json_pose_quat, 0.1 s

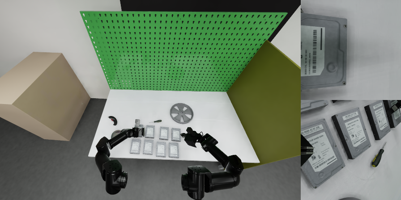R 438 -290 95, 39 62 -68, 85 -52 1, 0. L 504 180 7, 42 0 -91, -1 -100 0, 99. Camera -51 15 1299, 62 3 -79, 4 -100 0
{"right": {"position": [0.438, -0.290, 0.095], "rotation": [0.191, -0.801, -0.448, -0.348], "gripper": 0.000}, "left": {"position": [0.504, 0.180, 0.007], "rotation": [0.001, -0.977, 0.005, -0.213], "gripper": 0.099}}

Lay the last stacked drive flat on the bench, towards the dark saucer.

{"right": {"position": [0.437, -0.290, 0.094], "rotation": [0.193, -0.802, -0.447, -0.347]}, "left": {"position": [0.505, 0.180, 0.009], "rotation": [-0.001, -0.977, 0.005, -0.215], "gripper": 0.070}}
